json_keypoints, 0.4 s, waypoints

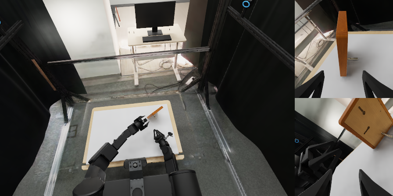R 477 -147 97, 93 35 12, 29 -48 -83, 40. L 575 -77 132, 67 -68 -31, -73 -50 -47, 56. Camera -113 -51 1202, 65 -4 -76, -11 -99 -3
{"right": {"points": [365.2, -189.0, 82.9, 468.0, -132.3, 122.0, 485.3, -161.1, 72.3]}, "left": {"points": [494.8, 4.4, 169.0, 547.0, -96.0, 113.9, 602.5, -57.8, 149.6]}}

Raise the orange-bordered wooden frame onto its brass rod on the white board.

{"right": {"points": [365.7, -189.0, 82.7, 468.4, -132.3, 122.0, 485.8, -161.3, 71.9]}, "left": {"points": [483.8, 14.6, 175.0, 535.6, -86.8, 120.7, 592.4, -47.0, 156.6]}}
